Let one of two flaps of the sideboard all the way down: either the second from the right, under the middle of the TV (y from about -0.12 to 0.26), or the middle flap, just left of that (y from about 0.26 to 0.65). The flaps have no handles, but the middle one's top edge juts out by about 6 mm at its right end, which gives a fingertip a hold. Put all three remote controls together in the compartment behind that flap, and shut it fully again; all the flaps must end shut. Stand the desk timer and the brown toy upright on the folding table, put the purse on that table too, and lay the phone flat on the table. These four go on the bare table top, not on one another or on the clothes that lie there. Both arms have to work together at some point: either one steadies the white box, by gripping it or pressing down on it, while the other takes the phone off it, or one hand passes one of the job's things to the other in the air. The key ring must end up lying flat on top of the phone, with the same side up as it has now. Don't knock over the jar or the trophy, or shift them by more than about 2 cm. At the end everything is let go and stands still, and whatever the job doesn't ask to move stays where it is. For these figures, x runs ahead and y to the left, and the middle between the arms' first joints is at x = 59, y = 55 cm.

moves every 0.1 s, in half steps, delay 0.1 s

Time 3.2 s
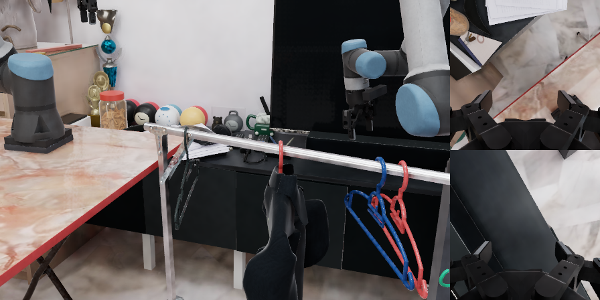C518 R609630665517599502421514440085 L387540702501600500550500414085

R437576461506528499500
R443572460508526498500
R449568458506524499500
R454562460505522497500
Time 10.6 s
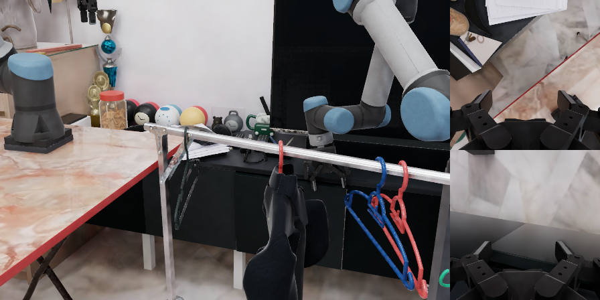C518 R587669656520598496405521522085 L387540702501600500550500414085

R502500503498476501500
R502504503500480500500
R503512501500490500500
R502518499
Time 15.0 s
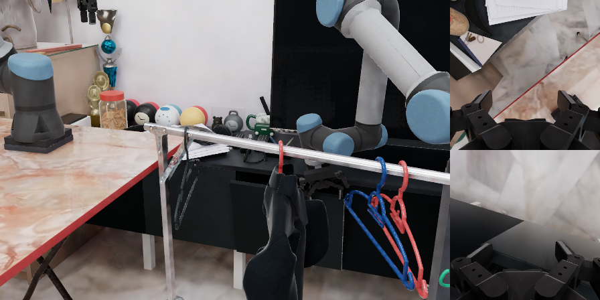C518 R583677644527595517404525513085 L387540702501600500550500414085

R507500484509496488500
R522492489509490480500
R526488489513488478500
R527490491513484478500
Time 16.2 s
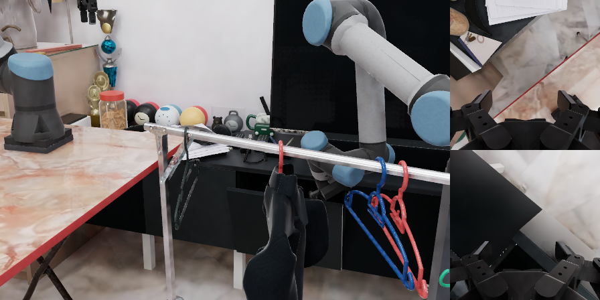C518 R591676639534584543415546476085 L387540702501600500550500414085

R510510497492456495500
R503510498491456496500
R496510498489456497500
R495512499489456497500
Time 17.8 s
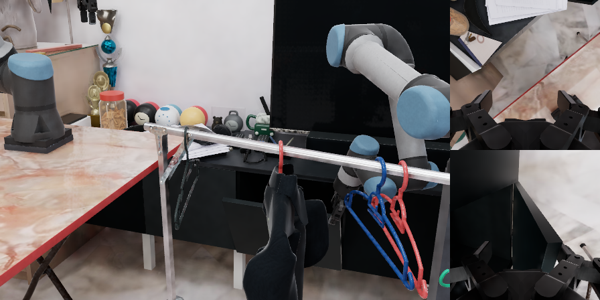C518 R586684636475589538477532408085 L387540702501600500550500414085

R497514480504472533495
R495516480508470533495
R493516481510468531495
R492516484512468530500
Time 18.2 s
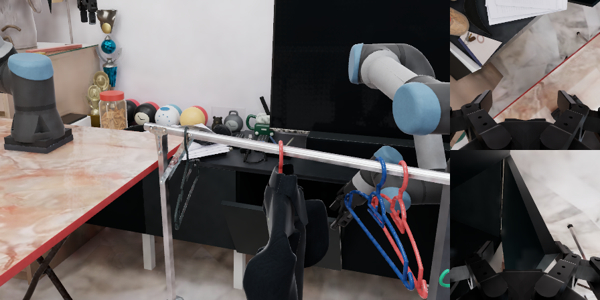C518 R585686632450580533489532406080 L387540702501600500550500414085

R491516485512468528500
R490518483512468528500
R490518483512468528500
R492518484513468529500
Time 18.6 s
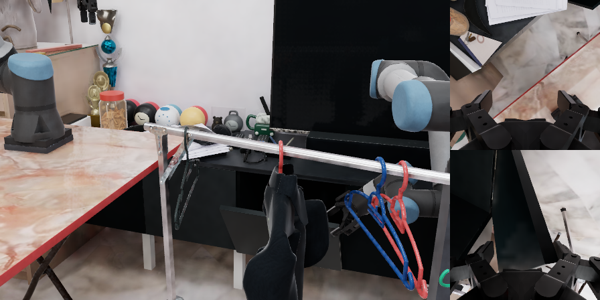C518 R583689628430567526502538407079 L387540702501600500550500414085

R492518484516470526500
R492520484519472524500
R495516489515482517500
R497518490517482516500
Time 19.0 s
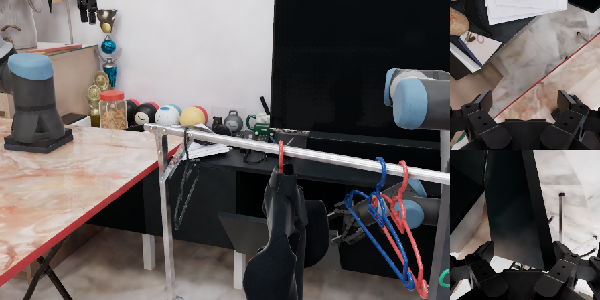C518 R581693625417553518512548413079 L387540702501600500550500414085

R495518489517482516500
R495518489518482515500
R495518489517482516500
R495520489519480516500
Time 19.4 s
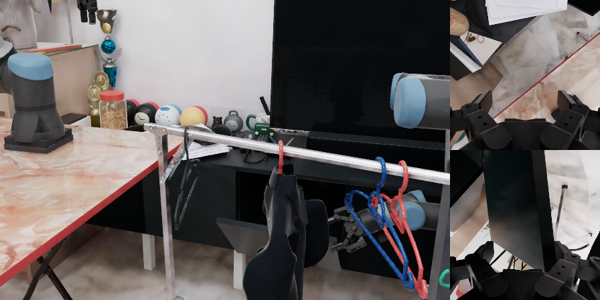C518 R580696622411544513516557419079 L387540702501600500550500414085

R495518491518482515500
R496518493518484510500
R499520494517486508500
R498524492520486509500
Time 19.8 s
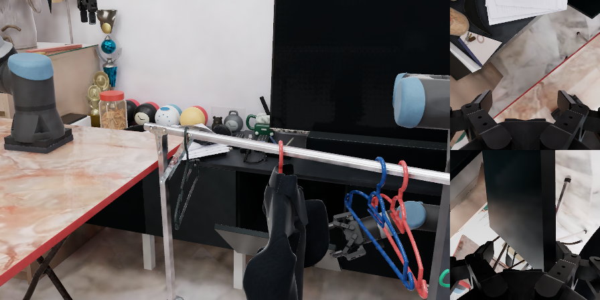C518 R578700618407535505521566428079 L387540702501600500550500414085

R499522494517488508500
R498522492516488507500
R498524492515488505500
R497526490518488506500
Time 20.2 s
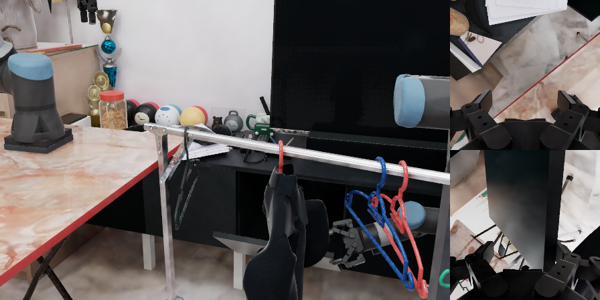C518 R578704615405531501523574436079 L387540702501600500550500414085

R497528490518488506500
R498520492514492503500
R499522494514492503500
R498522492514490503500
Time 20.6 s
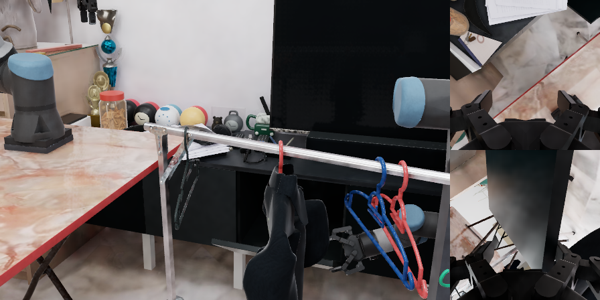C518 R577708613404528497525579444079 L387540702501600500550500414085

R495528489518488506500
R494528487516488504500
R495524491514492503500
R497524495513492502500
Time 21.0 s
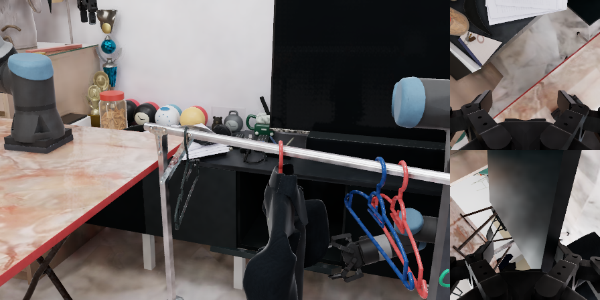C518 R576713610404526492527585454079 L387540702501600500550500414085

R498526497514492501500
R497530495516492500500
R497530495516492500500
R498530497516492500500
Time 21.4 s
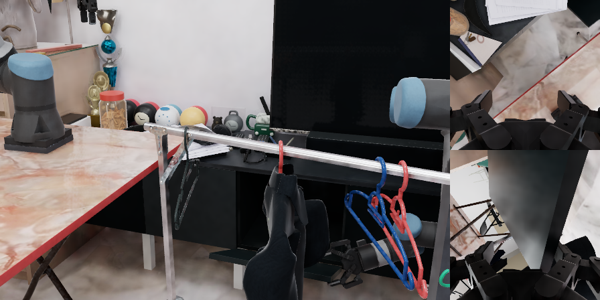C518 R575718608404527490529588463079 L387540702501600500550500414085

R499526498514494501500
R499526498513494499500
R499528498513494499500
R499532498515492498500
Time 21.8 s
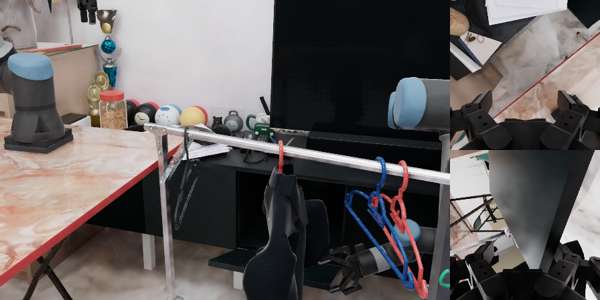C518 R575723606405529487531591471079 L387540702501600500550500414085

R499532498514494501500
R499532498516494500500
R499530498514494501500
R498530501515494498500
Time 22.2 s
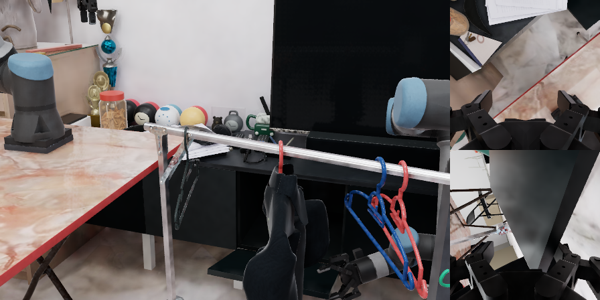C518 R575729604406530485533592480079 L387540702501600500550500414085

R499532503515494498500
R499534503516496495500
R499532503515496498500
R499532503514496496500
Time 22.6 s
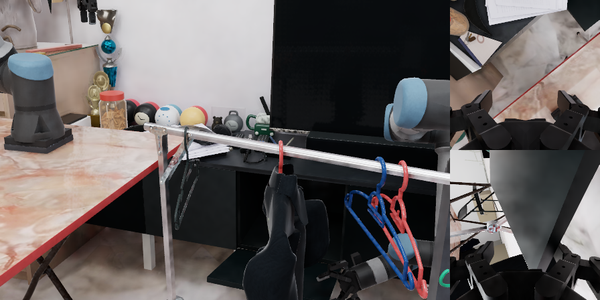C518 R574735603407533485535593489079 L387540702501600500550500414085

R500532504515494498500
R499522505511496498500
R500522507511496498500
R501524509511498495500
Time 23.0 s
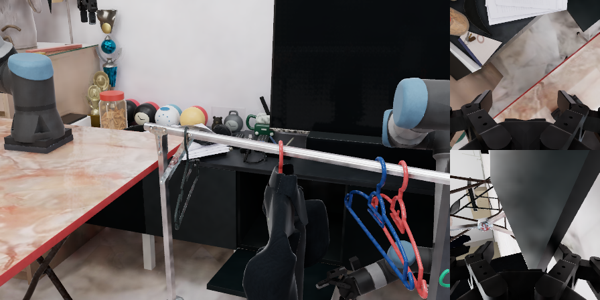C518 R574740603408536484537593496079 L387540702501600500550500414085

R501532509516496495500
R500532507516496495500
R500532507516496495500
R501532509516498495500
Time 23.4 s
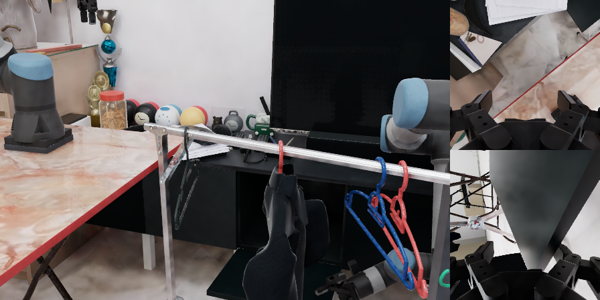C518 R574746603410540485540591505079 L387540702501600500550500414085

R501524509512498497500
R509520511511496495500
R517518513510496494500
R523524514513496490500
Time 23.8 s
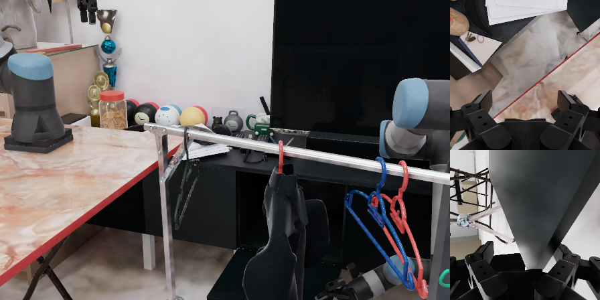C518 R576750603412544485543589512079 L387540702501600500550500414085

R523524514514496492500
R523524512514494492500
R517516508509496495500
R527472521505498492488
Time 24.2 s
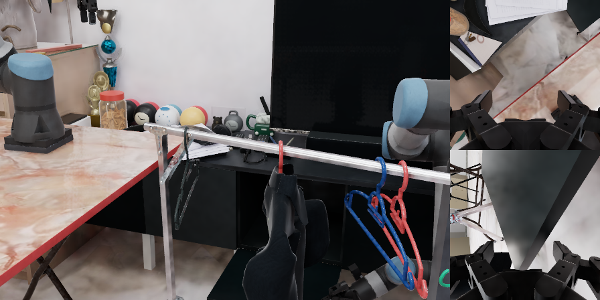C518 R579754605415550486547586520079 L387540702501600500550500414085

R539428533502498492488
R538396543501498495477
R523392542502500499488
R509430530502500499489
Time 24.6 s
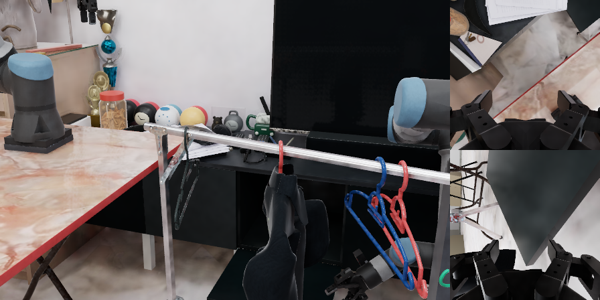C518 R585739610416553485550584521055 L387540702501600500550500414085

R505468516
R503498505
R502498503
R501498506
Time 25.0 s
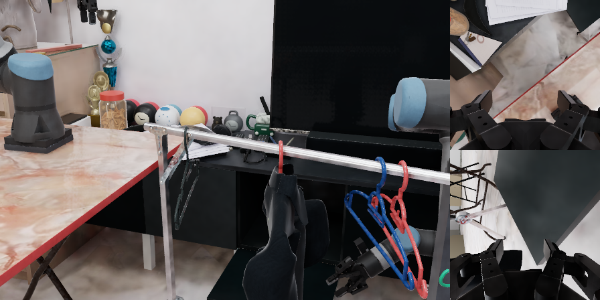C518 R585735611417554485550584521055 L387540702501600500550500414085

R501498506
R500498504
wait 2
R500500500
R502502499497498495500
R503504498494494487500
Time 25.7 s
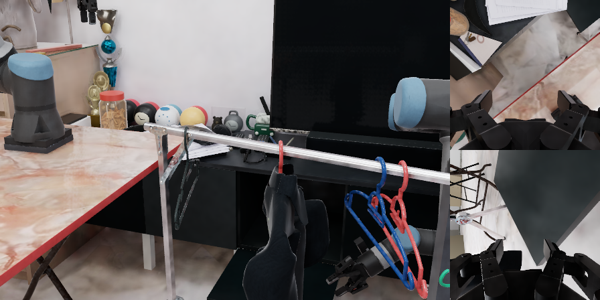C518 R585735612417554485551584521055 L387540702501600500550500414085

R506508499491490477500
R508508498488486470500
R511508503489486462500
R514504508489486455500
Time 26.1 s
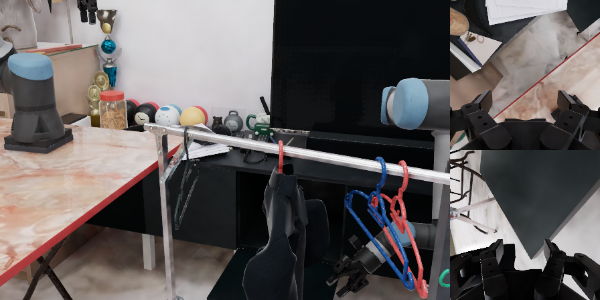C518 R587737612429566475563575520055 L387540702501600500550500414085

R516500518493488450500
R515492528498492443500
R513482541506496440500
R509470553511500437500
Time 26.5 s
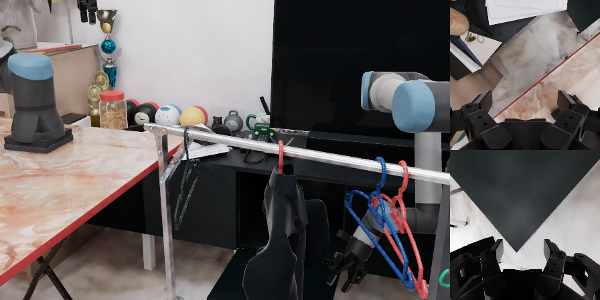C518 R590736617458586471584549523055 L387540702501600500550500414085

R503456563519506439500
R493440572527510441500
R481424580537516445500
R467408584543520451500
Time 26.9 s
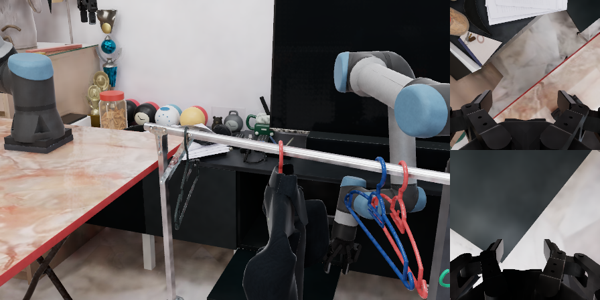C518 R590726630492599487597511522055 L387540702501600500550500414085

R456392581549524458500
R445378575555524467500
R436366567557526475500
R428358555558526484500
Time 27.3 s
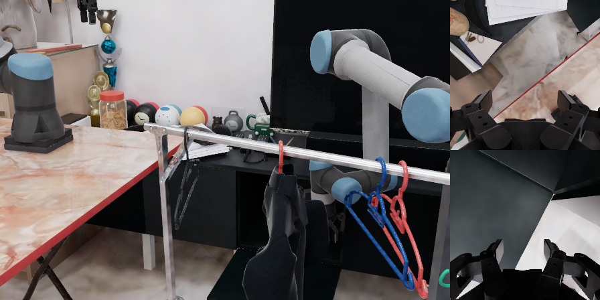C518 R580705645516597520598483505055 L387540702501600500550500414085

R426356543559526492500
R426358529557524498500
R430364517553522503500
R436374506546518507500
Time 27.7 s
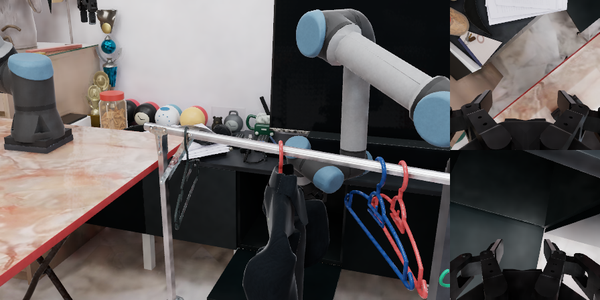C518 R567679651524584549597482483055 L387540702501600500550500414085

R444390501541516510500
R455410495532512511500
R468432494524510509500
R480458494515504505500
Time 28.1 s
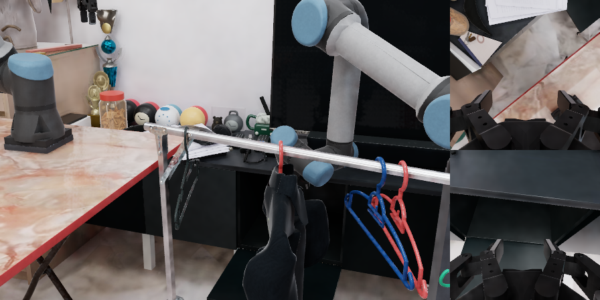C518 R558661651524573564596493472055 L387540702501600500550500414085

R491482496507502503500
R496496498
hold
hold
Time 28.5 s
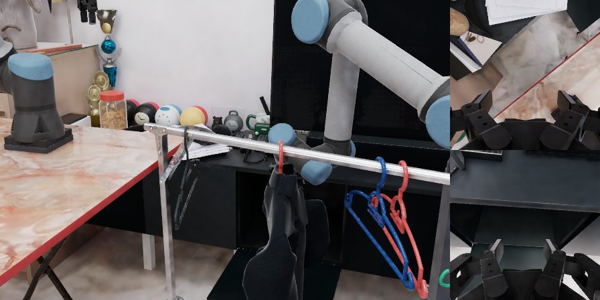C518 R557659651524571566595495471055 L387540702501600500550500414085

hold
R494500509
R475500536502498499500
R449500573503494501500
R427500610505492501500
R413494637507490503500
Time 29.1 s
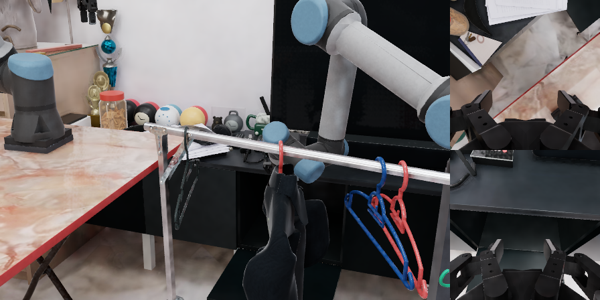C518 R549658662521570568596496473055 L387540702501600500550500414085

R406484658507490503500
R406472669507488500500
R412462671507488500500
R421454663509488499500
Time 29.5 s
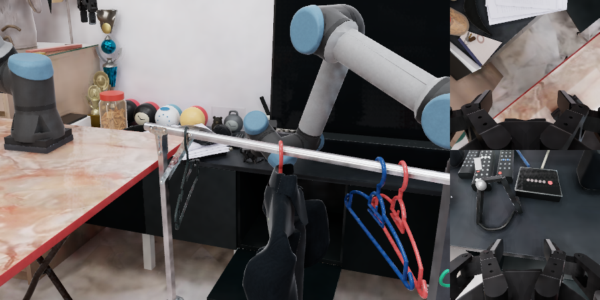C518 R531653692515566573598499481055 L387540702501600500550500414085

R435450647509490499500
R452452625509492499500
R467462595506494499500
R483478560
